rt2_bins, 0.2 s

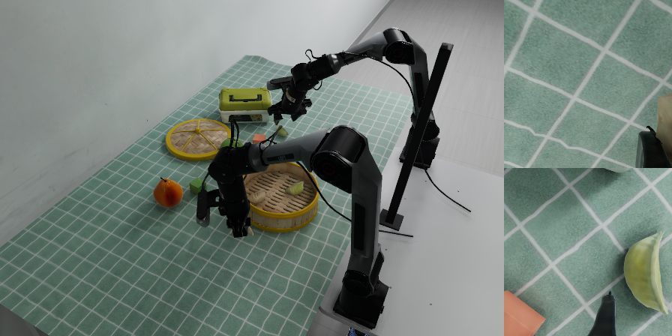R 412 -195 70, 32 -26 -91, -63 -77 0, 56. L 304 275 64, -9 -14 -99, 51 -86 8, 25. Camera -41 859 840, 36 -67 -65, -88 -48 1

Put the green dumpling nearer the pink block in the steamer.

0 133 123 112 127 128 132 110 119 106 146 132 117 89 206
